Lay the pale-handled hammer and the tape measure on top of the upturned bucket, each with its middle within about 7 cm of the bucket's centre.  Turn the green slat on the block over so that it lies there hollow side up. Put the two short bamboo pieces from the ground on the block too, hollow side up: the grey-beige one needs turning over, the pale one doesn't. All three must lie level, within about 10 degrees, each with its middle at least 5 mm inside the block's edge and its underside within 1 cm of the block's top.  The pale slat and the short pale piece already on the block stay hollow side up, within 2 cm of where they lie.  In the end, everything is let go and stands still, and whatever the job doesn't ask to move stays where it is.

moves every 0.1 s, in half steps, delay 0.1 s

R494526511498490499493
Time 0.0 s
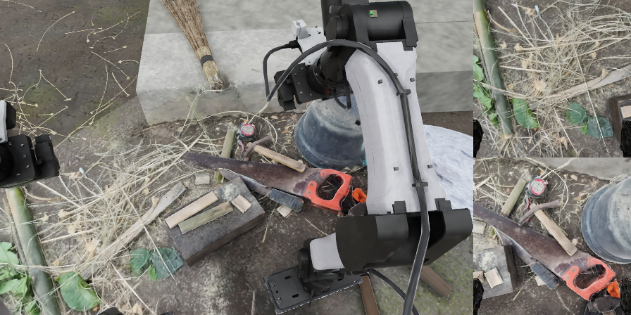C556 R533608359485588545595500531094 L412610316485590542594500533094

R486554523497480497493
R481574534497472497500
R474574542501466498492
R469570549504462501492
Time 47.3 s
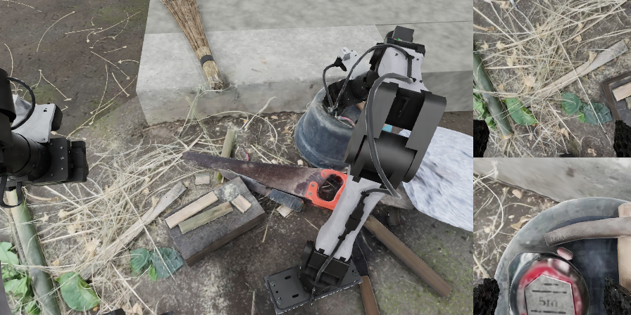C556 R567648398470583547589507545073 L424616319491593536599504514085

R498460493501486503500 L554540501479532512495
R497462495501486503500 L548536501482528511500
R497466495501482504500 L550544501477530512494
R499474491498480506500 L554548503475532513494
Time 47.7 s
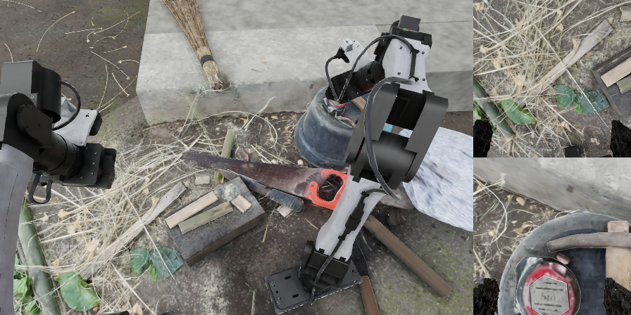C556 R567642398468582548586504550073 L434620320493595531600508497080

R499482491496482505500 L546542500477528512500
R497482491496482507500 L551546500475530513495
R494478487496480507500 L553548498474532515495
R495482490496482507500 L547542496477530513500
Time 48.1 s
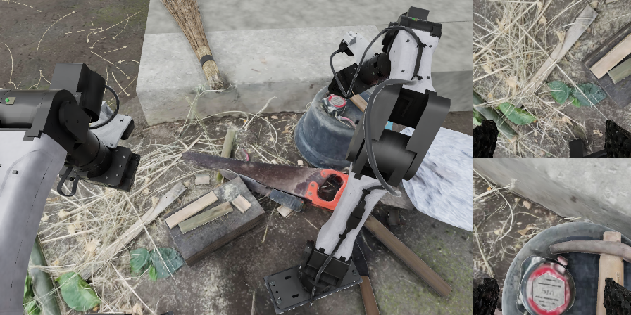C556 R567636398464581547582503557073 L443626322494597524597511481073

R485488476496482507500 L550546495475532513495
R474496464495480509500 L551546498476534515495
R474500464493482508500 L543542497479530514500
R464500455495482509500 L551544500477534513495
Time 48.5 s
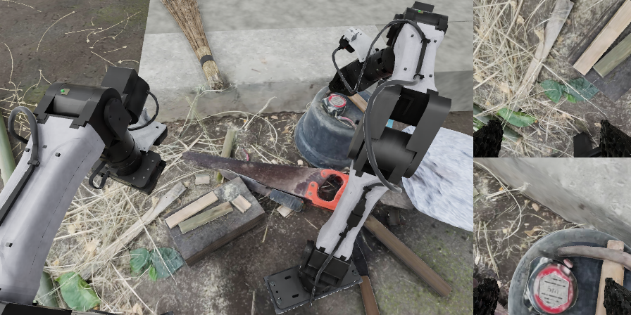C556 R565634397459579545577503564073 L453632324493599516592512463067

R455500443498480508500 L552542502477536513495
R458496447498482508500 L546534500481532513500
R455482445503480505500 L551532504481534513494
R451476444504478506500 L554528507482536511495
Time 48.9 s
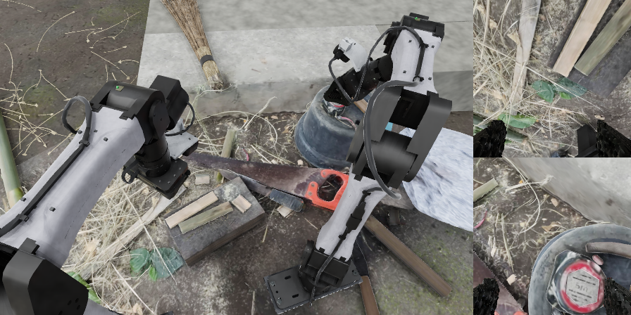C556 R561636391454579540571506570073 L462639325491599506585511448061

R454484447503482505500 L546524507484532512500
R448484445502480507500 L552532502479536512495
R443486442502478507500 L555532499477538513495
R450488448502480507500 L547524498481534513500
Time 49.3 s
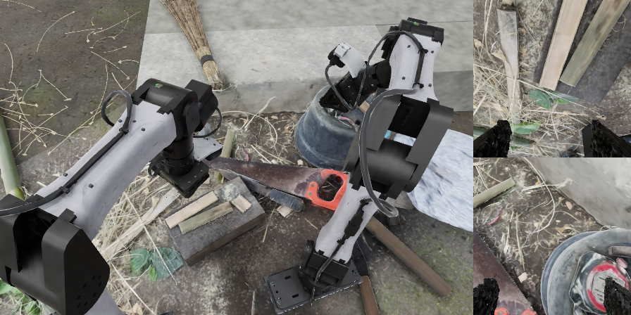C556 R556635385450578539566504575073 L472644328489599501575509434055

R446486445502480507505 L548530495477536513494
R443486442502478507505 L547532490474538515494
R450488448500480506500 L539526491476534515500
R445488442500478506500 L538536485474536517500
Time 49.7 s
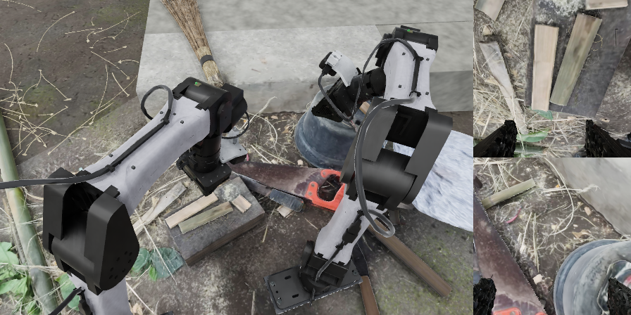C556 R550635379446576536559503581077 L482650331486599497563507422048

R443488437501476509500 L537540485471538518500
R434492426499474508500 L526550485476530515500
R430488423501472509500 L514560482481522513500
R434486426501474509500 L497552478486512510500
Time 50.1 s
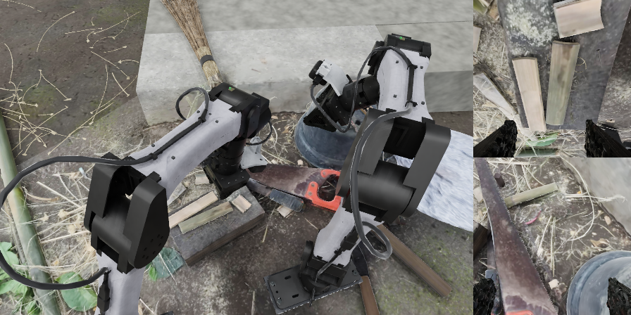C556 R544635372442575532550502587077 L490657332481598492550502414048

R440488432499476508500 L493544483489508509500
R450490442497480510500 L495540488491508508500
R462492456495486509500 L495532488494506506500
R467492460495488509500 L494528486491506508500
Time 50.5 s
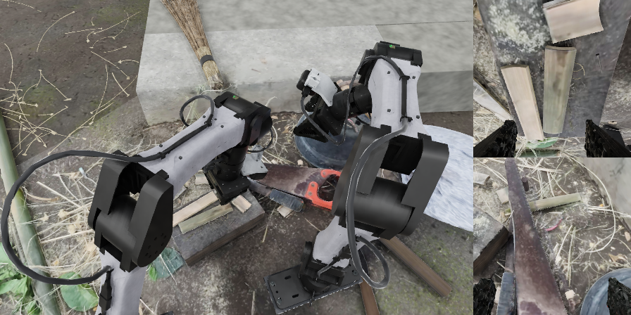C556 R536634365438573528540499591077 L490661331480597490549501413048

R469492460496488507500 L494524486491506508500
R467492458496488507500 L494520487491506508500
R469490460496490507500 L494520486491506508500
R471490461494490506500 L492522485491506508500
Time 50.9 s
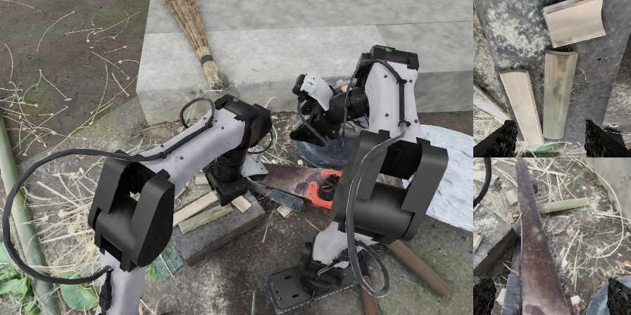C556 R534634362436573526536498593077 L490662331480598491549501413048

R471490461494490506500 L493522483491506508500
R471492461493490508500 L491522482491506510500
R474492464493492508500 L492520485491506510500
R478492470491494508500 L492518485491506508500
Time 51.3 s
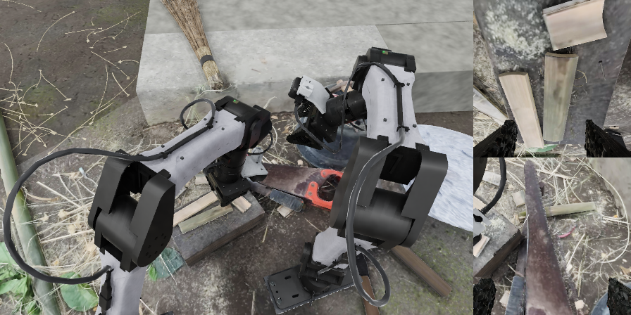C556 R532634360435572524533498594077 L490663331480598491549502413048

R483492474492496506500 L491518482491506510500
R485492474492496506500 L491516482491506510500
R485492474492498506500 L491516482491506510500
R485492476492498506500 L491516482491506510500
R485492476492498506500 L491516482491506510500
R485492476492498506500 L491516482491506510500
R485494476492498506500 L491516482491506510500
R485494476492498506500 L490514484491506508500
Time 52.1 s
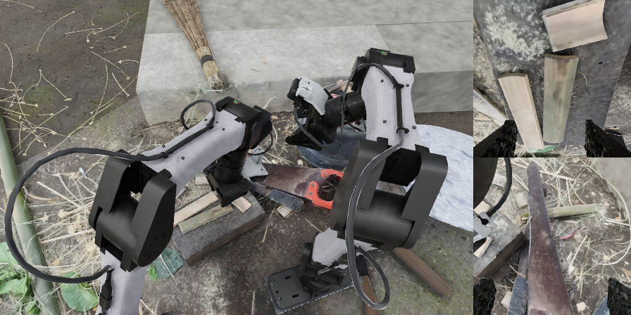C556 R531634359435572524532497595077 L490664331480597490548501412048

R487494477492498506500 L492508487494504506500
R486492479492498506500 L492502491494502504500
R486492479492498506500 L494498494
R486492479492498506500 L494498494
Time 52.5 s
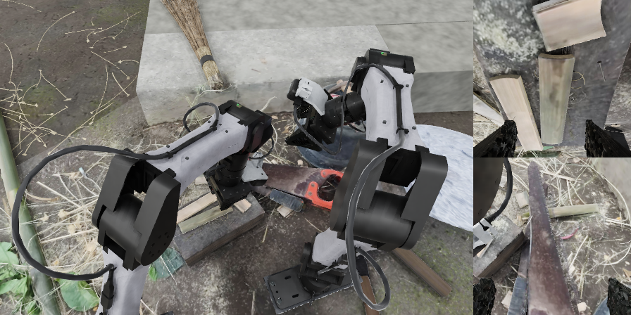C556 R531634359435572524532497595077 L490666330478597489547500412048

R486492479492498506500 L494496494
R486492479492498506500 L494496494
R488492479492498506500 L494496494
R492494485494500504500 L494496494
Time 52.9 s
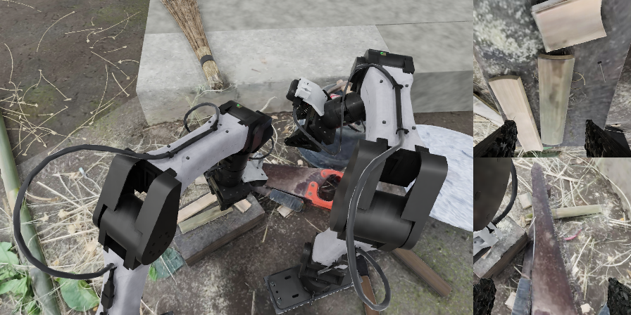C556 R530634358434572522531500595077 L490666330478597489546500411048

R496496492 L494496494
R497496495 L494496494
R499498497 L494496494
R499498497 L496496494
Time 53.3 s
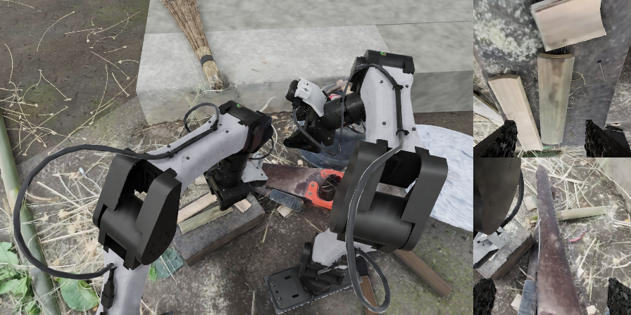C556 R529633357433571521531501595077 L490666330477597488546500411048

L497496497
hold
hold
hold
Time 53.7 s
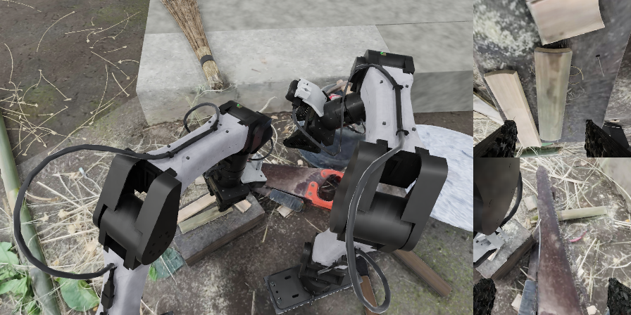C556 R529633357433571521531501595077 L489666329476596487546499411048

hold
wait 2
L503498503
L503498503
hold
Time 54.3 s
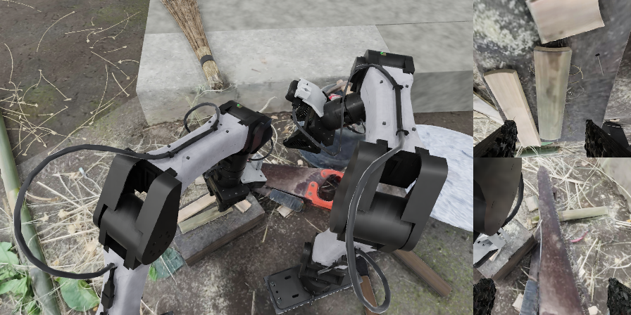C556 R529633356433571521531502595077 L489666329476596487546499411048

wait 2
L504516499503500499494
L507532498500500500494
L507534498
L509544499
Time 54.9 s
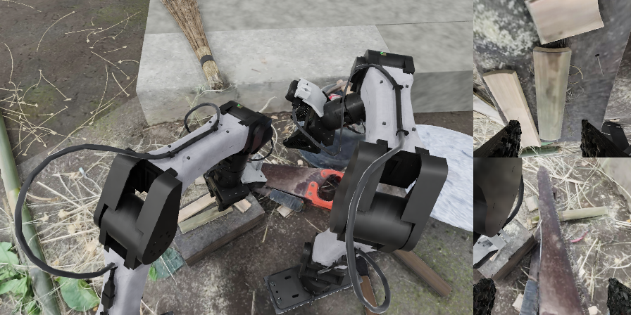C556 R529633356433571521531502595077 L489667329476596486546499411043

L510546501505500497500
L510542503505500497500
L511540506506500496500
L510536508506500496500
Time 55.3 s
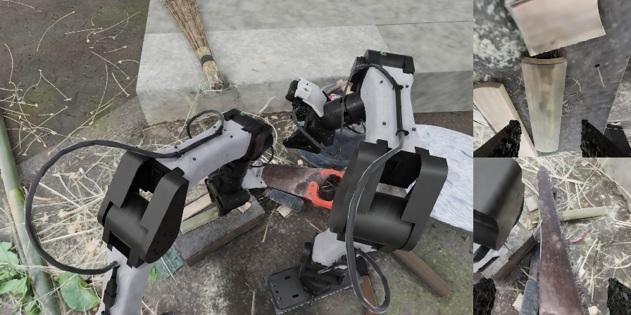C556 R529633356433571521531502595077 L489671328475596485545498411043

L508532507506500496500
L508530507505500497500
L509530505
L507528504
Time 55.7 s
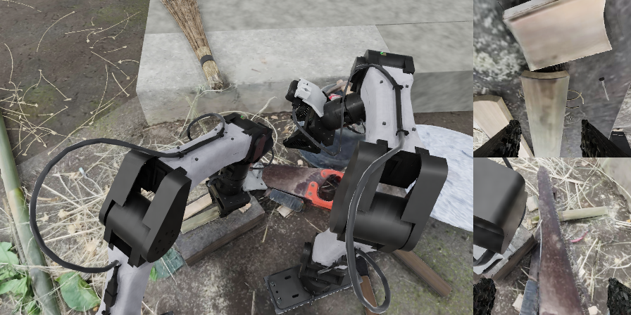C556 R529633356433571521531502595077 L490673328475596486545499411043

L506528502
L505524504
L505524504
L505520504
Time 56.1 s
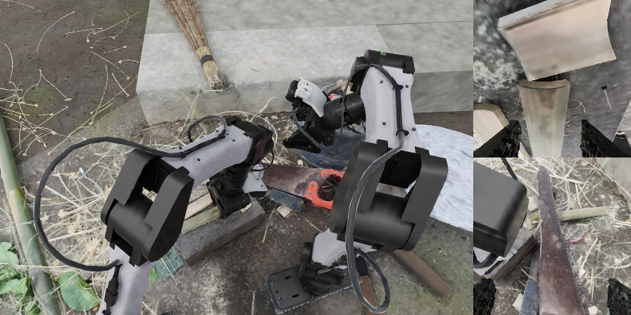C556 R529633356433571521531502595077 L490675328475596486545499411043

L505520504
L504518501
L504518501
L504516501
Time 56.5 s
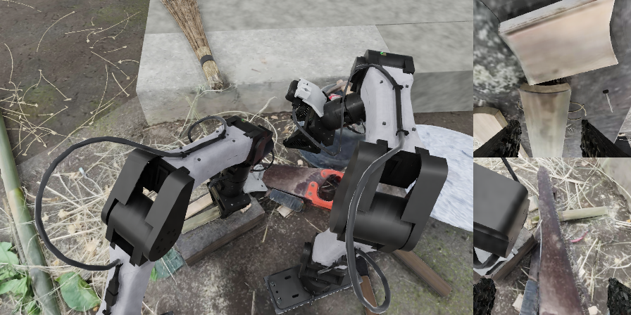C556 R529633356433571521531502595077 L490676328475596486545499411043

L506516502
L505516504
L505516504
L505516504
L505514504
L505514504
L504512501
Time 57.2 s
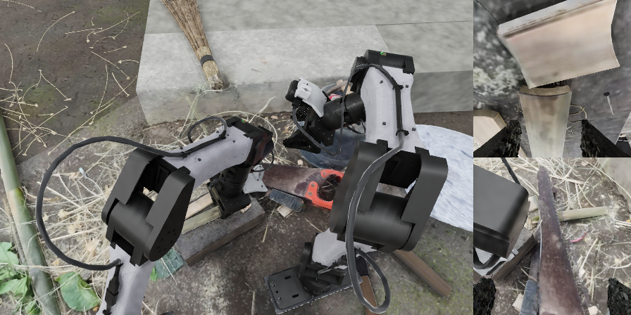C556 R529633356433571521531502595077 L490676328475596487545499411043

L502512501
L502512501
L504510501
L504510501
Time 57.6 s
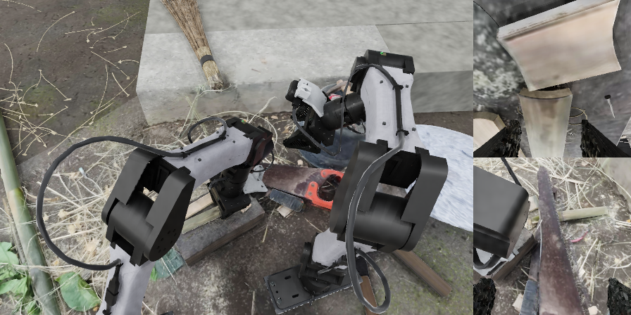C556 R529633356433571521531502595077 L490676328476596487545499411043

L502510501
L502510501
L504510501
L502510501
L502510501
L502510501
L502508501
L502510501
L504506501
L504506501
L502506501
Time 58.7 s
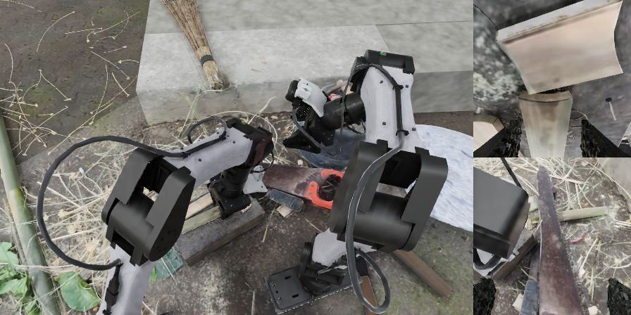C556 R529633356433571521531502595077 L490677328476596487545499411043

L502506501
L502506501
L502504501
L502504501
L502504501
L502504501
L502504501
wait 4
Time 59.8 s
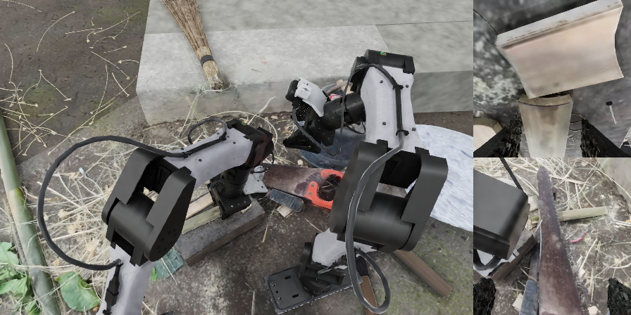C556 R529633356433571521531502595077 L490678329476596487545500411043

hold
hold
hold
L500500500500498500494
L501500498500498500494
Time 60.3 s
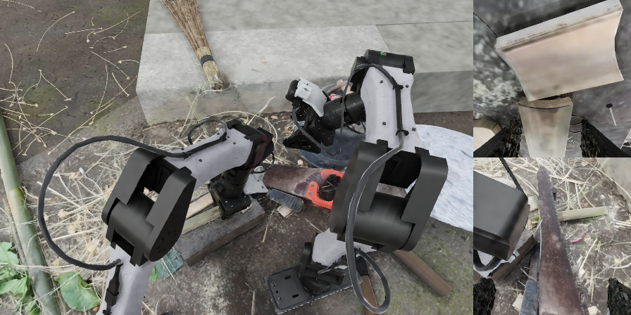C556 R529633356433571521531502595077 L491678329476596488545500411041

L501500498500498500488
L500500500500498500488
L500498500500498500488
L499498502500498500488
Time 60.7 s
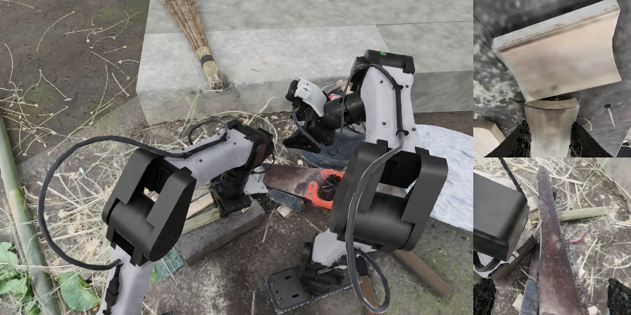C556 R529633356433571521531502595077 L491678328476596488545500411028

L498498499500498500494
L500498500500498500494
L499498502500498500494
L497498501500498500504
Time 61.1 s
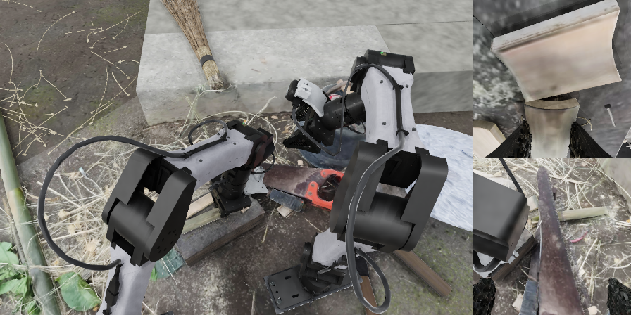C556 R529633356433571521531502595077 L491678328476596488545500411028

L500498500
L500498500
R487506496504494506500 L496480499
R473512491510490509500 L494460494
R461518485514486515500 L494440494
R455526483515484518500 L494420494
R455526490519482519500 L497406497508502488500
R456526494521482519500 L497402497516506476500
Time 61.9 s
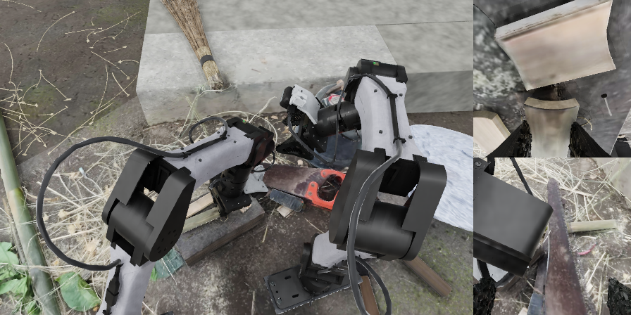C556 R524634353427566520526500596077 L491675328476596487545499411028

R455526496524482518500 L496402494522508465500
R456524494524484518500 L497412497527512456500
R455522496525484519500 L504428508529514450500
R455522496525484521500 L505438516530514447500
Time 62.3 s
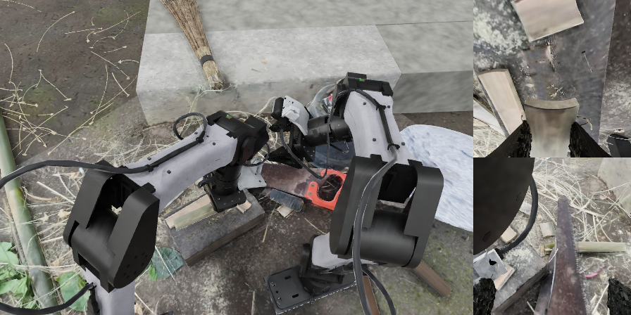C556 R517638351420557518519495598077 L489664326487599497542503409028

R455524496523484520500 L507440523533516443500
R458524495523484520500 L507438525536518442500
R458522495525484521500 L506436527538520441500
R458520495525484521500 L507432530540520441500
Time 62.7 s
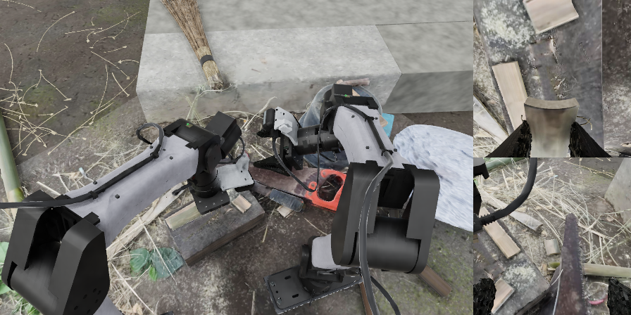C556 R511641349414549516512489599077 L486659325507599508539504408028

R456520492525484521500 L507432532541522440500
R456520492523484520500 L506430533542522440500
R456520492522486522500 L504428533544524441500
R458518495522486522500 L505424531547524440500
